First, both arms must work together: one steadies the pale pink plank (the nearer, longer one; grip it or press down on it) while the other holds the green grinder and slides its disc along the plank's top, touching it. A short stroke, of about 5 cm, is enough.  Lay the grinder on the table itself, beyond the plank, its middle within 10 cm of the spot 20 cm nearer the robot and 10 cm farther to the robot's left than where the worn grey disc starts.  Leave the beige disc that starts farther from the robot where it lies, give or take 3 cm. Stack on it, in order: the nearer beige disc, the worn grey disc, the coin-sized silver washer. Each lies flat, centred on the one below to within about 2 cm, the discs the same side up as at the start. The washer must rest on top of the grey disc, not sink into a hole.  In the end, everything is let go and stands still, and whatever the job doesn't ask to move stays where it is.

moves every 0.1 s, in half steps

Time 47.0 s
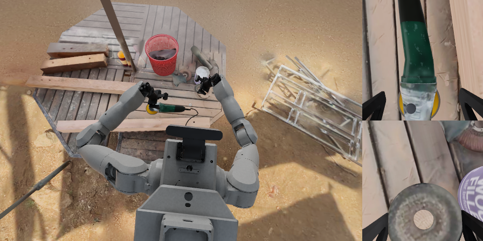C571 R539811422453587518535499594080e594761308 L464792381536593495488499401084e376747299

R562502496
R536502498
R520514500
R510522499
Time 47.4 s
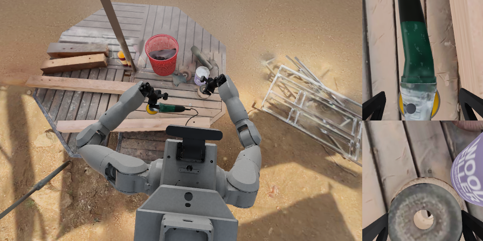C571 R548812421454587518535499594080e598761306 L464792381536593495488499401084e376747299

R510524501
R510520499
R502516502
R496514502
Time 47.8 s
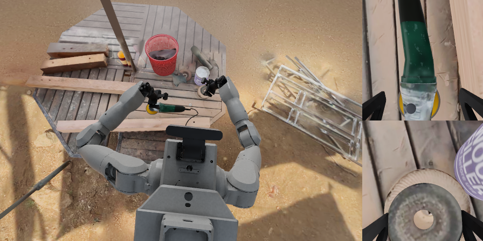C571 R550817421454587517535500594080e598761306 L464792381536593495488499401084e376747299

R494514505
R494514503
R494514501
R494514501
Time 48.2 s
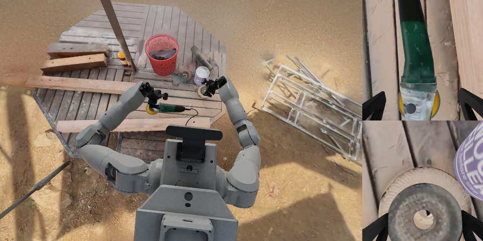C571 R550819421453587517535500594080e597762306 L464792381536593495488499401084e376747299

R494512501
R494506501
R496504500
R496506500
R496506500
R496504500
R496504500
R496504500
R496504500
R496504500
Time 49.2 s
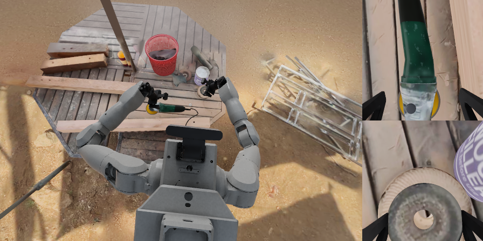C571 R550819422453586518535500594080e597762306 L464792381536593495488499401084e376747299

R496504500
R498504498
hold
hold
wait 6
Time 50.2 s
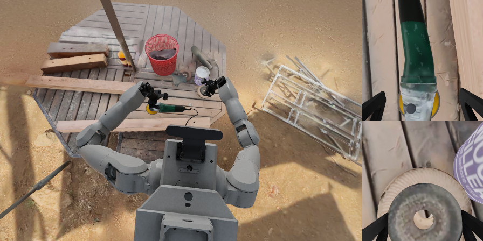C571 R549819422453586518535500594080e596762306 L464792381536593495488499401084e376747299

R500502500500500498514
R500502500500500498511
R500502498498500500509
hold
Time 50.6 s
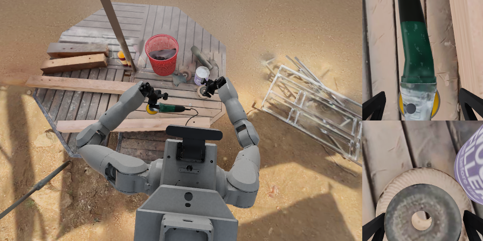C571 R549820422453586518535499594089e596762306 L464792381536593495488499401084e376747299

hold
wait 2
R502488502
R502478502
R502462502
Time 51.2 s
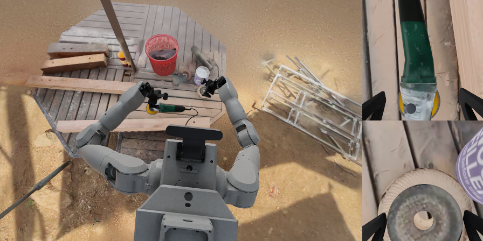C571 R549819421452586517534501594089e597761306 L464792381536593495488499401084e376747299

R502452504
R489448491501496494460
R475450476501490488460
R458462462500484482468
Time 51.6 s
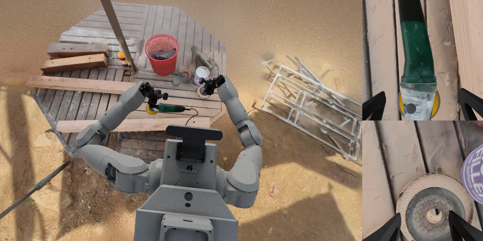C571 R545812417457589514530500595049e600760306 L464792381536593495488499401084e376747299

R449474459500482480488
R458480464498486484500
R460480466498486484500
R458480462500484482500
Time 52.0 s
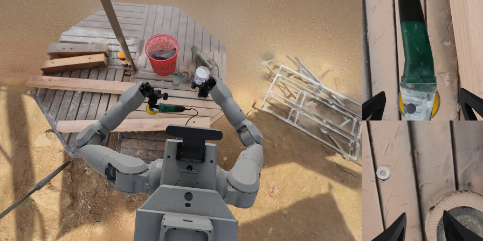C571 R536811407468595507519499598043e601759307 L464792381536593495488499401084e376747299

R463478470500486484500
R458478466500486484500
R456478464500484482500
R456478466499484486500
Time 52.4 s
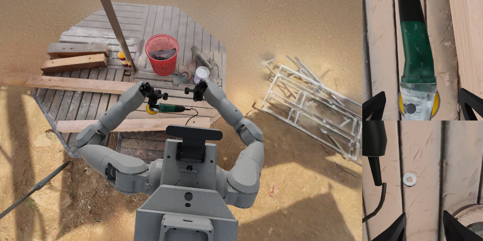C571 R527810398480598501507500600043e601757309 L464792381536593495488499401084e376747299

R459490474501486486500
R463502478501488486500
R474500485501492492500
R486508497
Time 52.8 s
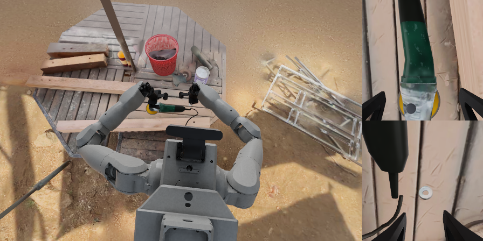C571 R521811393488599499499501600043e598756312 L464792381536593495488499401084e376747299

R498520504
R505526506
R502522502
R498514502
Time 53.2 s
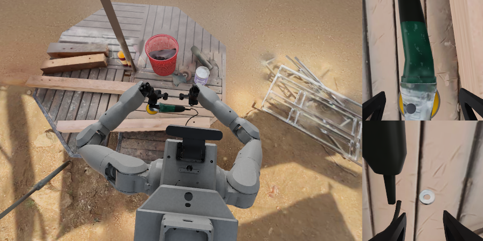C571 R522817393488599499500501600043e597758310 L464792381536593495488499401084e376747299

R496508504
R499508506
R499510506e489512493
R498510504e487514491
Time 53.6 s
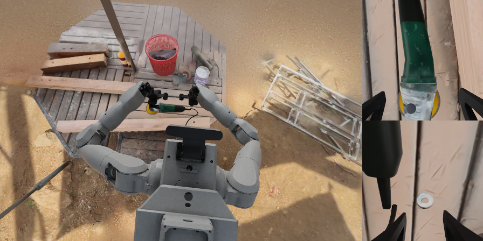C571 R522820394488599500500500600043e596759310 L464792381536593495488499401084e376747299

R496510500
R498504500
R500498504
R501492506
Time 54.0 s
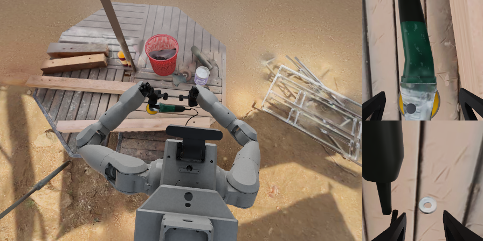C571 R521822393488599499500501600043e594761309 L464792381536593495488499401084e376747299

R501492506
R499492506
R501492506
R499492506
R499492506
R499492506
R499490506
R501492506
R501494506
R501494506
R500494504
R498494504
R498494504
R500494504
R501494506
R501494506
R500494504
R498494504
R501502508
R503510510
R501516510
R501520506
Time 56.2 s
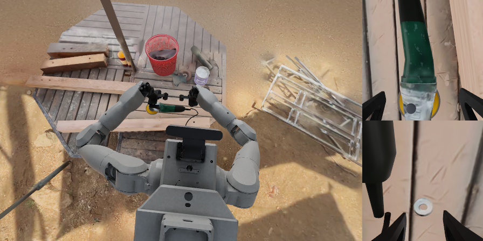C571 R522824394488599500500500600043e594761309 L464792381536593495488499401084e376747299

R498518502
R498514500
R498510502
R500508504
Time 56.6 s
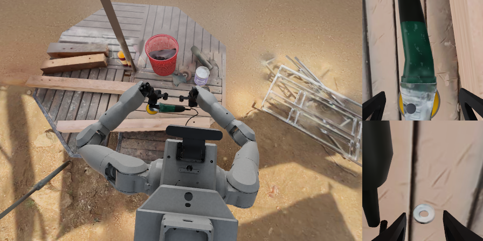C571 R522827394488599499500501600043e592762308 L464792381536593495488499401084e376747299

R498510504e487512491
R501512506e487514491
R498518502
R500518504
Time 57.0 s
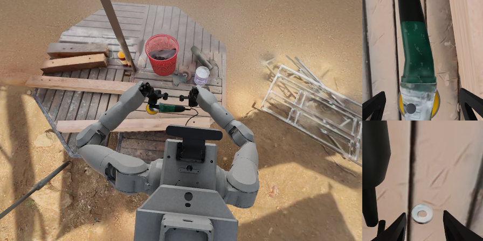C571 R522827395487599498500502600043e591763307 L464792381536593495488499401084e376747299

R500520504
R500520504
R500520502504500500466
R500520504506500497466
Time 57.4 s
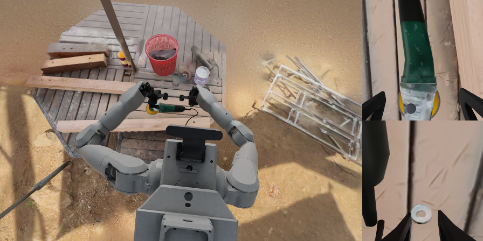C571 R522827394486599497500503600027e590764307 L464792381536593495488499401084e376747299

R500518502506500497479e493510491
R500500500500500500488
R500500500500500500488
R500502504502500500488
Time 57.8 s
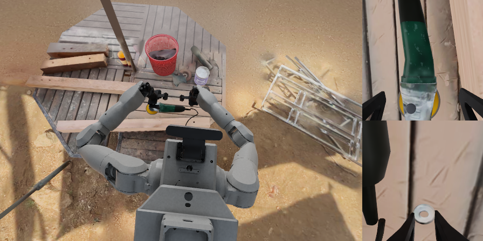C571 R522827395487599498500503600023e591764307 L464792381536593495488499401084e376747299

hold
R502480504
R503458506
R505430512
R512410521
R530420539
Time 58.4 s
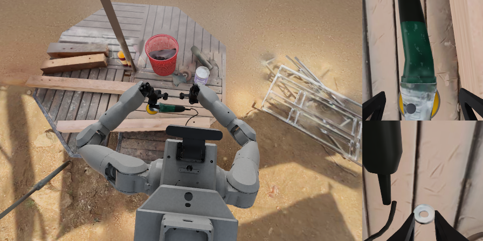C571 R523816395487599497499503600023e593760310 L464792381536593495488499401084e376747299

R546440552
R543464542
R546482539
R551492543502500500490e518470520
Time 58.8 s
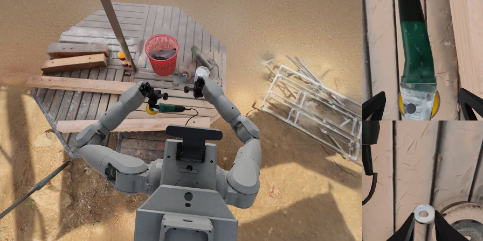C571 R531810404487599498500502600023e596755313 L464792381536593495488499401084e376747299

R551496545e516468520
R558488554
R559486560
R552488555
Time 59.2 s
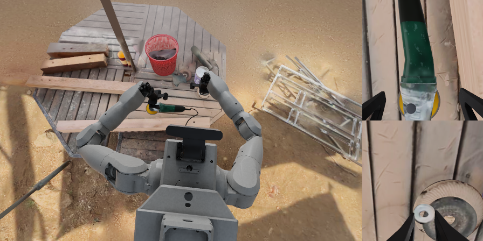C571 R543811413488599498500502600023e597751317 L464792381536593495488499401084e376747299

R541492542
R528494533502500500490
R521494528
R517492526
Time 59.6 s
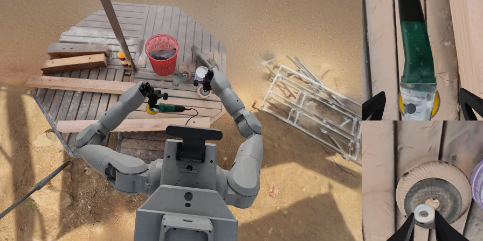C571 R549811418489599499500501600023e596749319 L464792381536593495488499401084e376747299

R512492519e507484509
R505498514e507488507
R505502510
R505506508
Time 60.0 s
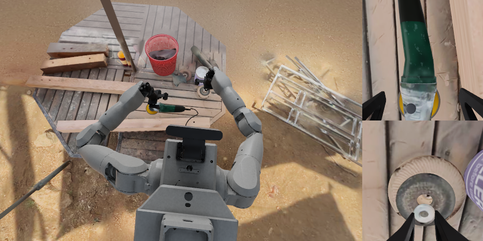C571 R551812421489599499500501600023e596747321 L464792381536593495488499401084e376747299

R505510506
R501510506
R498510504
R496504502
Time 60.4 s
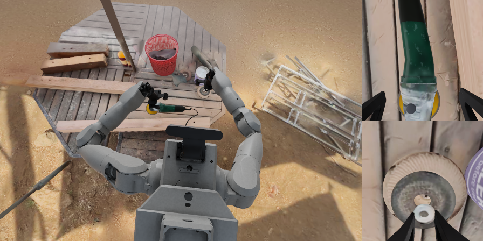C571 R552814421489599499500501600023e595747321 L464792381536593495488499401084e376747299

R496498502
R496496502
R498494502
R498494502
R498494502
R498496502
R498494502
R498496502
R498496502
R498496502
R500496502
R500496502
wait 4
R500510498
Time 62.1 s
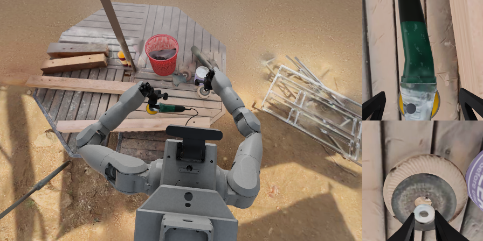C571 R551814421488599499500501600023e595748321 L464792381536593495488499401084e376747299

R500522496
R500526496
R500528496
R498518496
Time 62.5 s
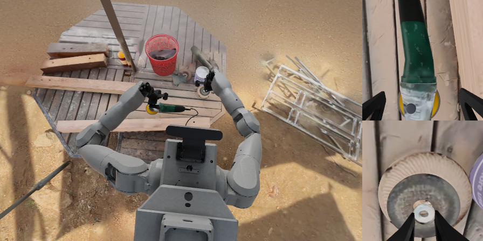C571 R552818421488599500500500600023e594748320 L464792381536593495488499401084e376747299

R496506498
R498504498502500500514
R498504498502500500513
R500504496500500500510
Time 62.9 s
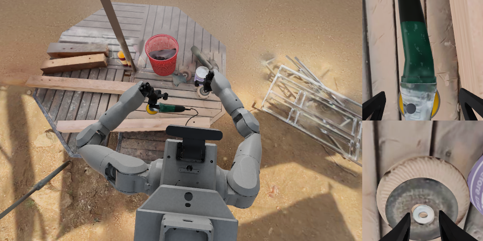C571 R550818422488599501500499600033e594749320 L464792381536593495488499401084e376747299

R502504496
R504504498
R504504498
R504492498
R502480498
R504462498
R504448500
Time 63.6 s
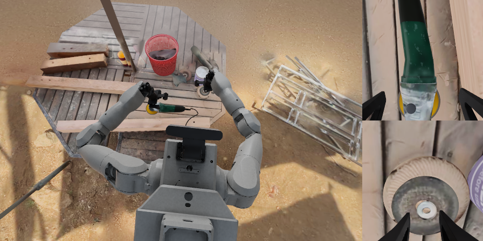C571 R550814421488599500499500600034e597748320 L464792381536593495488499401084e376747299

R521426490
R538412476
R549422471
R556440474
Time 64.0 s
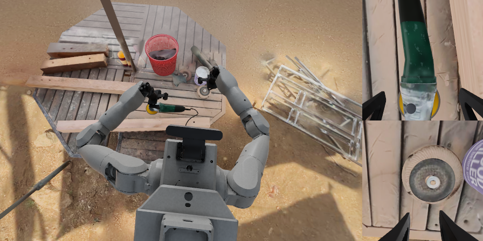C571 R556799417488599501499499600034e606744318 L464792381536593495488499401084e376747299

R532472483
R511494493e518488498
R496504496e504492504
hold
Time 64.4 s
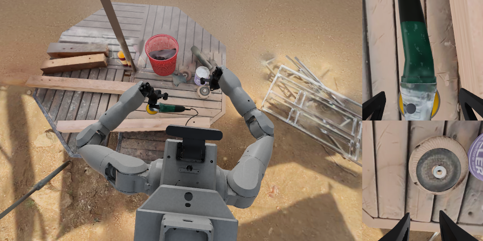C571 R558797414488599500499500600034e611742316 L464792381536593495488499401084e376747299

R502496502
R502496504
R502496502
R502498502
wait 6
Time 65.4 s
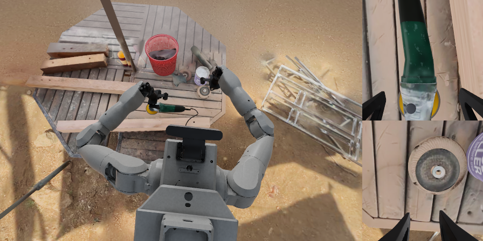C571 R558797414488599500500500600034e610742316 L464792381536593495488499401084e376747299

hold
hold
hold
hold
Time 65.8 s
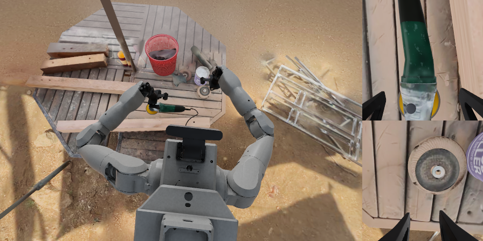C571 R558797414488599500500500600034e610742316 L464792381536593495488499401084e376747299

hold
hold
hold
hold
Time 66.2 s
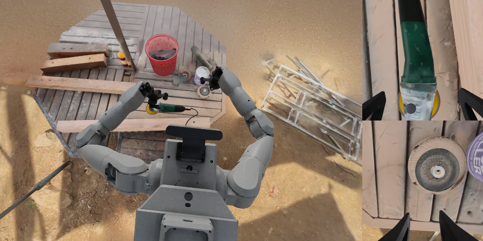C571 R558797414488599500500500600034e610742316 L464792381536593495488499401084e376747299

hold
hold
hold
hold
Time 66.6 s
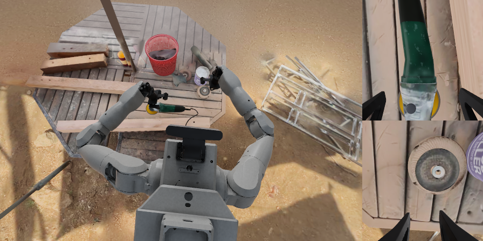C571 R558797414488599500500500600034e610742316 L464792381536593495488499401084e376747299

done
